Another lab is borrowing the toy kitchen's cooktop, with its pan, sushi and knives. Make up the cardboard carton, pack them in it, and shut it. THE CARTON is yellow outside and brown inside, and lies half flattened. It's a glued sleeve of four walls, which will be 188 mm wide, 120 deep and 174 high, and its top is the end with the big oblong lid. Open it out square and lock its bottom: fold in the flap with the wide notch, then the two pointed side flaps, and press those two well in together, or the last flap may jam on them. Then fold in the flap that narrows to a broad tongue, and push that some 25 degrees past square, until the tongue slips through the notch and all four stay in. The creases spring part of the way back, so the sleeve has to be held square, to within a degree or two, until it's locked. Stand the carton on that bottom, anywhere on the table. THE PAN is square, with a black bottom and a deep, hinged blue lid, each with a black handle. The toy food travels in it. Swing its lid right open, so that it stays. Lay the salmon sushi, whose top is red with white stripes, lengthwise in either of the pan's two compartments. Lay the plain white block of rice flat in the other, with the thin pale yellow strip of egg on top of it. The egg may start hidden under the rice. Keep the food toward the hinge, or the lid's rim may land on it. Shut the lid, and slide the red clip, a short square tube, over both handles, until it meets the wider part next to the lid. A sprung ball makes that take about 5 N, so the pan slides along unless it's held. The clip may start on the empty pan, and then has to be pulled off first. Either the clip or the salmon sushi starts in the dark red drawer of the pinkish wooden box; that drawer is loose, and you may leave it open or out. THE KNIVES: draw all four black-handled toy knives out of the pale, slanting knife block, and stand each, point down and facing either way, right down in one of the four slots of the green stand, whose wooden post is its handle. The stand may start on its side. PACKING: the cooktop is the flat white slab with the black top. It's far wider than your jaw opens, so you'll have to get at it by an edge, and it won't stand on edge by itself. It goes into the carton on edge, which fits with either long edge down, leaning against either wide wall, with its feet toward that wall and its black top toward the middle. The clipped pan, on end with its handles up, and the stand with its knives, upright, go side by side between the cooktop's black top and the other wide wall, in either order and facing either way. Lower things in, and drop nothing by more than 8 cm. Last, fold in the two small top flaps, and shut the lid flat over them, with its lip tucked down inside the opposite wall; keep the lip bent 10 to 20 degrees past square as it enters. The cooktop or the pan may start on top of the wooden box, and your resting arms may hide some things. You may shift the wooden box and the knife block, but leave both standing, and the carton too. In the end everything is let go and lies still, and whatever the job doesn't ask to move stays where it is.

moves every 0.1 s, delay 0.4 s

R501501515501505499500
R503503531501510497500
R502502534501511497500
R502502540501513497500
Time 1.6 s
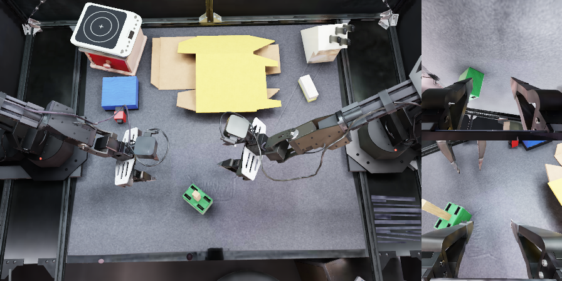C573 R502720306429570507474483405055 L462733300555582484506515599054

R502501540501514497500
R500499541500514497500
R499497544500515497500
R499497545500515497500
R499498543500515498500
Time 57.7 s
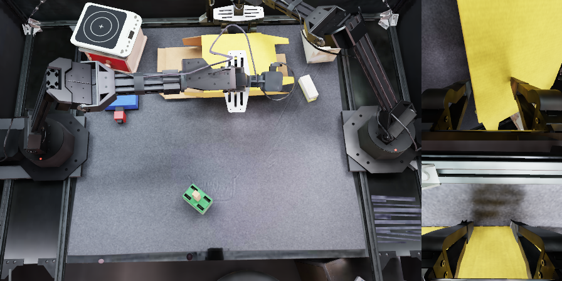C573 R517752410501598480400501497054 L520721360516590541498459591055

R496504487497498499500 L493515531500497503500
R495504487497498500500 L493515530500496503500
R496505486497498499500 L492516530500496503500
R495504487497498500500 L492516531500496503500
R495504488497498500500 L493515530500496503500
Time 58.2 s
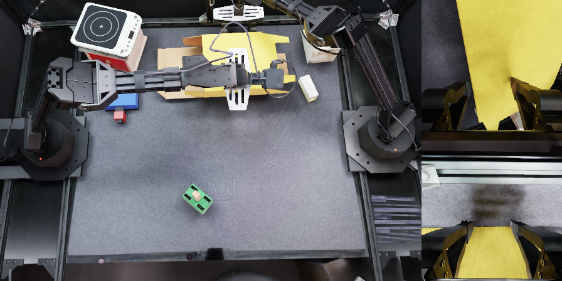C573 R517752410501598480400500497054 L520720360517590539498461592055

R495504487497498500500 L493516530500496503500
R495504487497499500500 L492516530501496503500
R495504487497498500500 L492517530501496503500
R494504486497498500500 L492516530500496503500
R496503483497497500500 L493517520501496503500
R497501479497497500500 L494518510501495503500
R497501474496497499500 L493519505501495503500
R495500470496498499500 L491518501500496504500
R492498464495498499500 L489516494500497503500
R488498457495498499500 L488515487499497503500
R486498452495498499500 L488511484499498502500
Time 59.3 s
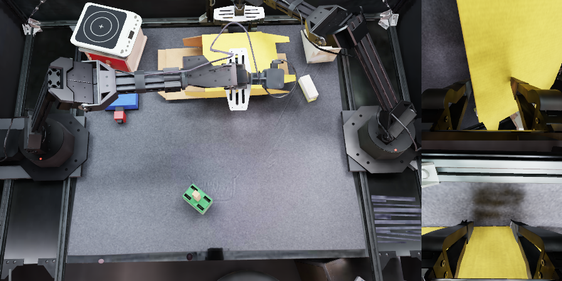C573 R518752410500598480400500497054 L521721360517590540497460592055

R484497451495497500500 L488508485
R482498450495496501500 L489507485
R482498449495495501500 L489506484
R482497449496496501500 L489506484500499501500
R483498448496496500500 L489506484
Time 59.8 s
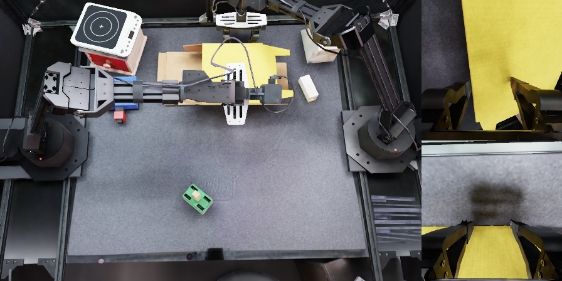C573 R519752403501597477400501501054 L518723351515590540498460592055

R485498449496496500500 L491505485
R484497450495496500500 L491506484
R485498450495496500500 L491506483500500502500
R486498450495496500500 L490507484
R486498450496496501500 L490507484
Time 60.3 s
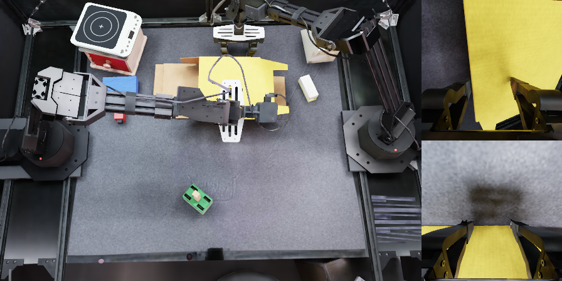C573 R517752391500597474400501503054 L516724339516591540499460592055

R486498451496497501500 L490505483
R487497450496497501500 L490506482500499501500
R489498453496496500500 L491505485
R490498460497496500500 L493505491
R491498464497496500500 L495505495501499502500
